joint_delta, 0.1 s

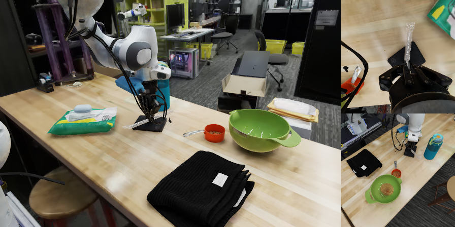R joints 19 24 -9 -118 6 142 20, 586 108 33, 0 0 -100, 25 97 0, 11. Camera -8 -452 473, 70 54 -46, 60 -80 -3

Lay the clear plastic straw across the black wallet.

R508504493502504501502489
